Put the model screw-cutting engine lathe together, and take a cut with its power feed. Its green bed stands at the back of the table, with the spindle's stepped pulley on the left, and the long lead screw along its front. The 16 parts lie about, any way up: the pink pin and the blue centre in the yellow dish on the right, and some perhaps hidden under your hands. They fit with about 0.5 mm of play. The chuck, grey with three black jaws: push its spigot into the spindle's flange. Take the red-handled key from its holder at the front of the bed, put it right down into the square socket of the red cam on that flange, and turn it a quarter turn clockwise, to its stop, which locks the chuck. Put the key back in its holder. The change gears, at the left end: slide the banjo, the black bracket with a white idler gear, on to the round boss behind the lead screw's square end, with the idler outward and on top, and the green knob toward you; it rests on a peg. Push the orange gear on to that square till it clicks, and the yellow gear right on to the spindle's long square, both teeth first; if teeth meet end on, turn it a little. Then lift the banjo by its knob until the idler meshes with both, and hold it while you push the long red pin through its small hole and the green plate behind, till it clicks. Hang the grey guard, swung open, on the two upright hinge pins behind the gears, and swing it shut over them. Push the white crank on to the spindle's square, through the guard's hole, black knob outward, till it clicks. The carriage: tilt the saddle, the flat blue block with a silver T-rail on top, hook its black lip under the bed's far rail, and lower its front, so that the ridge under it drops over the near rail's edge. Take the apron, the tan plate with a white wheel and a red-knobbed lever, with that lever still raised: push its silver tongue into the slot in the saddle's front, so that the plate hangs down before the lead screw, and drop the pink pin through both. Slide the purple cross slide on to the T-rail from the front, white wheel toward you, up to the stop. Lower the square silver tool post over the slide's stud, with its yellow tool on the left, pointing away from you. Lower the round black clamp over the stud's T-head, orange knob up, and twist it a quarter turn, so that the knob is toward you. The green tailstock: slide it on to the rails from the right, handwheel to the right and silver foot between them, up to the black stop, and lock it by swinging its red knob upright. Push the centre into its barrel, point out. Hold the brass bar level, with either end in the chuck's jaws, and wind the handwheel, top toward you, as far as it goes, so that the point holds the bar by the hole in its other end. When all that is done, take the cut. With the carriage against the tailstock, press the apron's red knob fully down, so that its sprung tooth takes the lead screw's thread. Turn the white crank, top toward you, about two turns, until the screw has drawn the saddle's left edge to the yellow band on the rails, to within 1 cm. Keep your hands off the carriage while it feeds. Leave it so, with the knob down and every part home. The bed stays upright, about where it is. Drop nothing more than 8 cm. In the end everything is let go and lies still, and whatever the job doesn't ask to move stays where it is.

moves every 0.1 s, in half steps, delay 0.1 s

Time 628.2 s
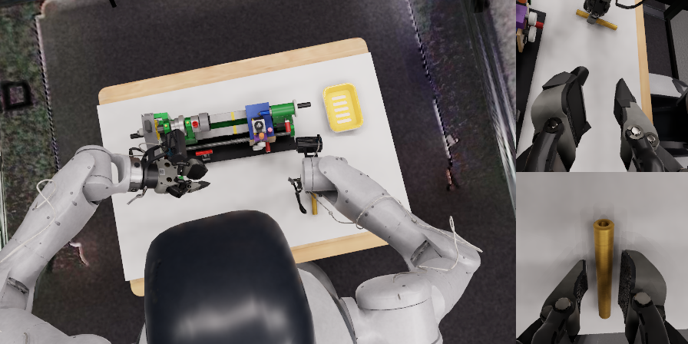C582 R539839289501600501600499505026e596755240 L472785289589545500520462410020e380731223

R500500502500500500474
R500498500500500500486
R500498500500500500488
R500498502500500500488
R500498502500500500488
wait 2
R500484502
R500468502
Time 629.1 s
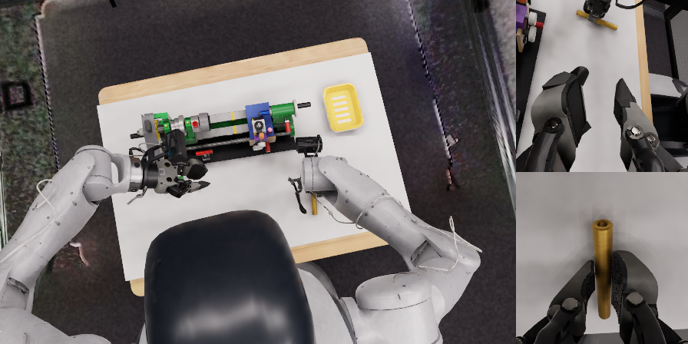C582 R539839289501600500600499505013e596755240 L472785289589545500520462410020e380731223

R502460504
R504460506
R504476506
R502492506
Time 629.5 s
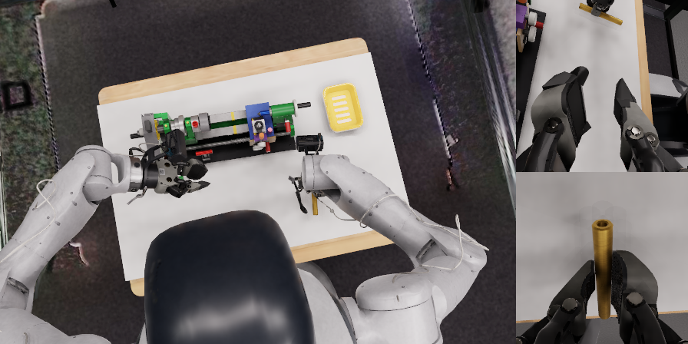C582 R539833289501600500600499505013e598753241 L472785289589545500520462410020e380731223

hold
hold
R502498502
R502498502
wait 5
R488484503511492509490 L510502501500500500506
R475468506523486518490 L522502504500500500506
R474462500524486522490 L530504504
